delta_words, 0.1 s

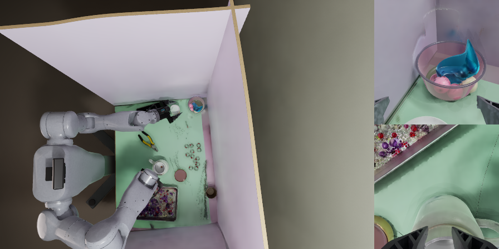R -194 1277 -129, -1 100 -1, -80 0 60, 18. L -67 1316 272, 75 52 40, 47 1 -88, 71. Camera 1418, -1 99 13, 100 1 0

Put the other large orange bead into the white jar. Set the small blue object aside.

R left 24 down 27 near 57 tipnear 4 tipleft 2 L right 47 up 1 near 9 tipnear 1 ccw 1 close 17
